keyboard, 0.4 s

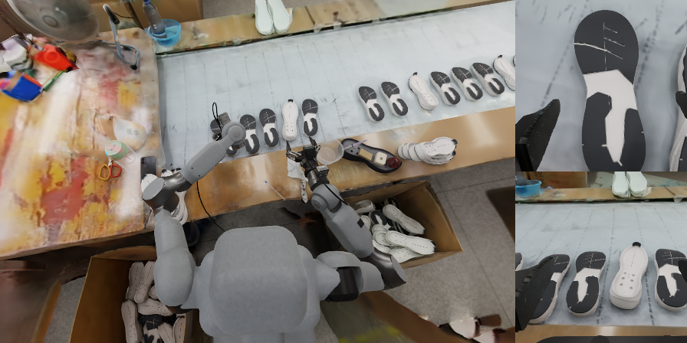R 171 904 506, -22 26 94, 97 1 22, 100. L -167 1051 623, -24 84 49, 89 -1 45, 91. Camera 1119, 0 93 37, 100 0 0

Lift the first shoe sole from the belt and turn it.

L> a8 f58 w20 x1
